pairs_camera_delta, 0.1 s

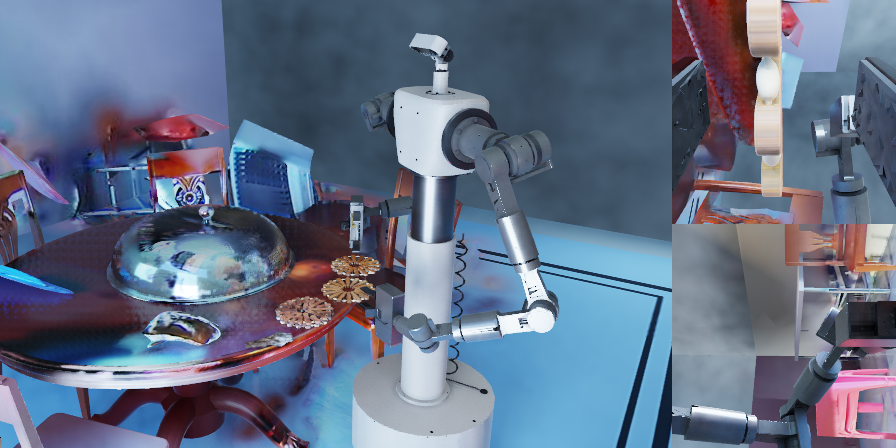R 66 37 2009, -3 34 -94, -1 94 34, 93. L 90 228 1925, -51 -30 81, 1 -94 -34, 47. Camera 882, 0 -94 -34

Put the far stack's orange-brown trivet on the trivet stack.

R: position x=+0 y=+0 z=+0 grip=+1 | L: position x=-1 y=+0 z=+2 rotation rx=+0.0 ry=+0.1 rz=-0.1 grip=-44
